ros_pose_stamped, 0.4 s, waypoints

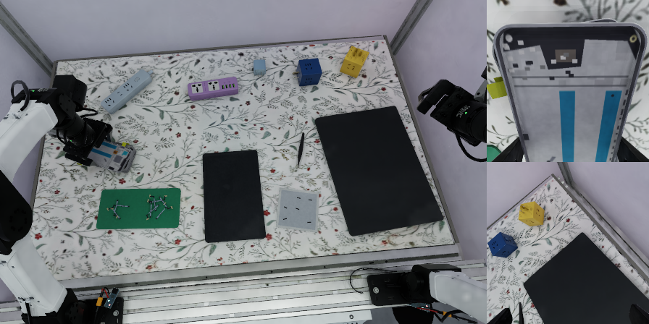R 355 -436 256, 66 -15 -74, -50 -82 -28, 94. L 414 377 39, -1 0 -100, 91 -42 -1, 76. Camera 62 1 790, 36 -2 -93, -8 -100 0
right_pose: {position: {x: 0.3548, y: -0.4363, z: 0.2559}, orientation: {x: -0.884, y: 0.297, z: -0.360, w: 0.039}}
right_gripper: {position: 0.0938}
left_pose: {position: {x: 0.4136, y: 0.3770, z: 0.0390}, orientation: {x: -0.843, y: -0.538, z: 0.007, w: 0.003}}
left_gripper: {position: 0.0757}

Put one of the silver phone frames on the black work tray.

right_pose: {position: {x: 0.3548, y: -0.4364, z: 0.2559}, orientation: {x: -0.884, y: 0.297, z: -0.360, w: 0.039}}
left_pose: {position: {x: 0.3869, y: 0.3111, z: 0.0612}, orientation: {x: -0.871, y: -0.490, z: 0.005, w: 0.005}}
left_gripper: {position: 0.0652}
